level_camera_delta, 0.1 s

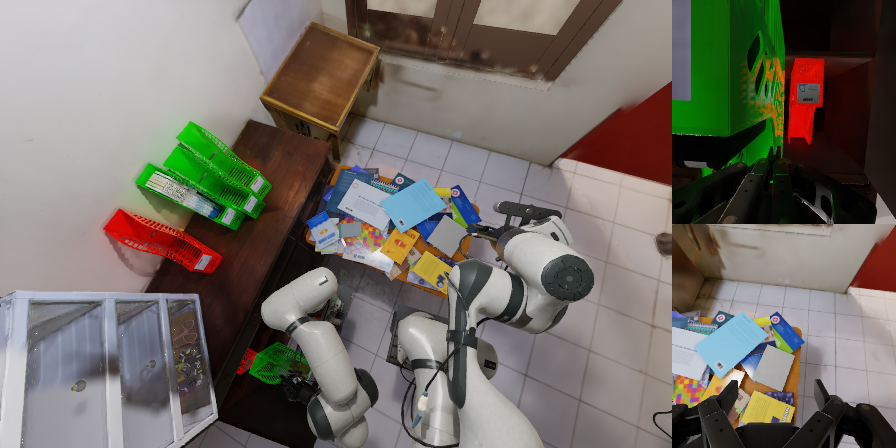R 350 729 187, 16 87 46, 96 -2 -29, 89. L -447 1265 -368, -91 4 42, -42 2 -91, 3. Camera 1128, -14 95 29, 99 15 0

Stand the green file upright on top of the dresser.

L537459505504512504497
